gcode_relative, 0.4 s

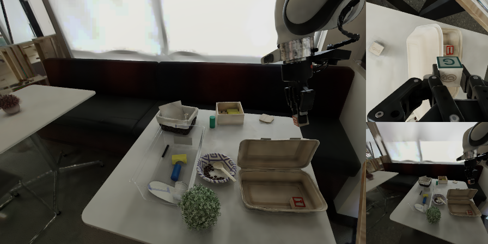R 326 -106 255, -32 18 -93, -51 79 33, 30. Camera 274 464 589, 56 -61 -56, -77 -63 -8

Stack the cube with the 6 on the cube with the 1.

G91 G1 X14.4 Y-35.9 Z-54.7 A5.3 B-10.7 C22.0 S0.1
